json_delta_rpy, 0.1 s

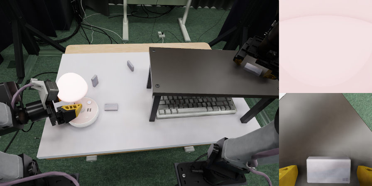R 254 -409 211, 24 -24 -94, -71 -71 0, 73. L 249 162 96, 42 -89 -14, -90 -43 1, 60. Camera -86 13 558, 60 -12 -79, -11 -99 6

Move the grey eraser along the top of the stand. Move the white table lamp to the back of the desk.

{"right": {"grip": 0.35}, "left": {"position": {"x": 0.7, "y": -0.1, "z": -0.3}, "rotation": {"roll": -0.1, "pitch": 0.2, "yaw": 0.0}, "grip": 0.22}}
